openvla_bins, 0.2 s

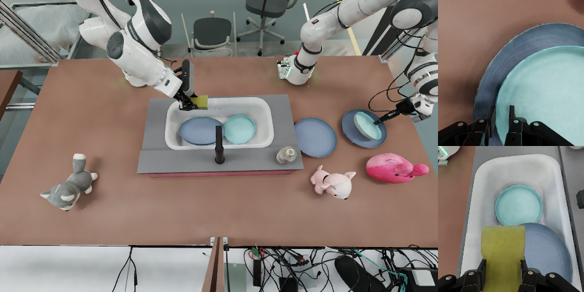R -100 -188 734, 49 21 85, 4 96 -26, 44. L 929 -139 994, -30 46 84, -87 22 -43, 21. Camera 937, -2 -34 -94

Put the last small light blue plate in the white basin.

128 128 128 128 128 128 13 128 128 128 128 128 128 60
